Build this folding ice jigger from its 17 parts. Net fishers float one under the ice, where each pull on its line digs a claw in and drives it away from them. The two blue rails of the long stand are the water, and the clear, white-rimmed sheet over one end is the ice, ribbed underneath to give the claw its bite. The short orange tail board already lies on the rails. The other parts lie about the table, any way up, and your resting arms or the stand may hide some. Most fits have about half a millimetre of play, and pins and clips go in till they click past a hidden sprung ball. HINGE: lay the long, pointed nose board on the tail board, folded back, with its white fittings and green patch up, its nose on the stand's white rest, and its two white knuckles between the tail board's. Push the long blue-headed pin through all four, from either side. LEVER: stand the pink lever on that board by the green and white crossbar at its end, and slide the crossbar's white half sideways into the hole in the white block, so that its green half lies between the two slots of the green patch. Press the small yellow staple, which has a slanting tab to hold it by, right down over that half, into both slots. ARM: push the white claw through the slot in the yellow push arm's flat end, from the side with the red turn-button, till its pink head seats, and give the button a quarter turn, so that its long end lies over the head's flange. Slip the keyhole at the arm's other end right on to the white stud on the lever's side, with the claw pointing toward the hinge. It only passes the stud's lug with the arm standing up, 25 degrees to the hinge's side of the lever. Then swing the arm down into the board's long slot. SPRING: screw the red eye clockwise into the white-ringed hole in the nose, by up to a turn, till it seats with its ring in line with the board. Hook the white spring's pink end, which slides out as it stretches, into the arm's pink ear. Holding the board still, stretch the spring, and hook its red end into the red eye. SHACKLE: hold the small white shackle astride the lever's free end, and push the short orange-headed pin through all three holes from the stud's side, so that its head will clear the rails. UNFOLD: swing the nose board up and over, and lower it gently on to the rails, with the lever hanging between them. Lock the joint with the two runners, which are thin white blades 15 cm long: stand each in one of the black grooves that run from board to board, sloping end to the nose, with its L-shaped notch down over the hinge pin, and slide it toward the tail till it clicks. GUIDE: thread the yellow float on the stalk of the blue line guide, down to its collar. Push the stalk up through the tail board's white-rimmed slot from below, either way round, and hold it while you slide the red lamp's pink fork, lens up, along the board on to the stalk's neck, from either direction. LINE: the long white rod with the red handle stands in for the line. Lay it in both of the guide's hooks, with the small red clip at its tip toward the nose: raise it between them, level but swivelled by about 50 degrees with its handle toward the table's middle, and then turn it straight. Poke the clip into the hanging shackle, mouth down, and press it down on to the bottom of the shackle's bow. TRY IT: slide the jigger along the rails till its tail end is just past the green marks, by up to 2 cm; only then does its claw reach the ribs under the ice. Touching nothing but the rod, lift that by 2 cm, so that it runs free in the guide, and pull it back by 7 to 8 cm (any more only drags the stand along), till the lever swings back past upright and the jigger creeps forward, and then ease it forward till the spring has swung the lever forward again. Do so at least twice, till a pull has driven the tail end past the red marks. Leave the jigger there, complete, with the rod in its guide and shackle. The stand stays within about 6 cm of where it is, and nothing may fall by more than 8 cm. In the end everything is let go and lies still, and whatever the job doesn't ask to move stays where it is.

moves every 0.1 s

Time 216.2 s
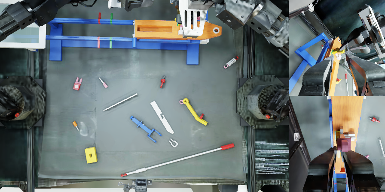C588 R527655309495600502497502400005 L507647319598519500516417447022

R500511501500500501497
R500512501
R500514501499500501497
R501515501
R500516501
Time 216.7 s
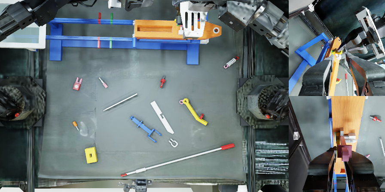C588 R527658309493600503497502400005 L507647319598519500516417447022

R500511500
R501508500
R501508501
R501508500
R501508501
R501508501
R501508501
R501508500
R501508500
R501508501
R502508501
R501508500
R502508501
R501508500
R500501501499500500497
R500495501
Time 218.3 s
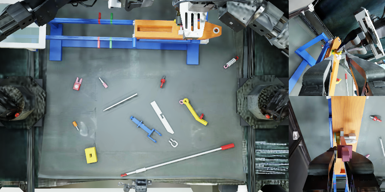C588 R526658309492600503497502400004 L507647319598519500516417447022

R500496501
R500497501
R500497501
R500497501
R500497501
R500497501
R500497501
